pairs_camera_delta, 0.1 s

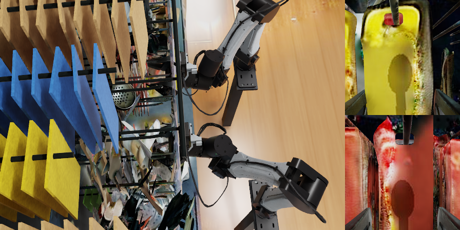R -65 -121 1258, -92 -9 -37, -6 -92 38, 63. L -56 78 1178, -93 -10 -35, -6 -91 41, 63. Camera 1895, 0 -39 -92

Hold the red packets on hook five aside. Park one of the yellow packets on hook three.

R: position x=-4 y=-1 z=+3 rotation rx=-0.4 ry=+0.5 rz=+0.4 grip=-1 | L: position x=-5 y=-1 z=-1 rotation rx=+0.7 ry=+0.2 rz=+0.4 grip=-1
